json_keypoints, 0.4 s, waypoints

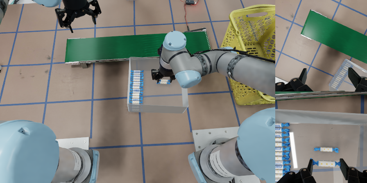R 365 -132 67, 0 0 -100, -5 -100 0, 61. L 477 199 342, -1 5 -100, 43 -90 -5, 89. Camera -38 20 897, 39 -2 -92, -6 -100 -1
{"right": {"points": [364.2, -132.1, 186.9, 366.7, -91.0, 67.1, 362.6, -172.3, 66.8]}, "left": {"points": [478.2, 193.8, 462.3, 499.8, 150.2, 339.8, 453.4, 248.7, 345.1]}}

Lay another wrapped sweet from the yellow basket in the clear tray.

{"right": {"points": [361.2, -134.4, 154.5, 362.6, -113.4, 34.6, 360.6, -154.6, 34.5]}}
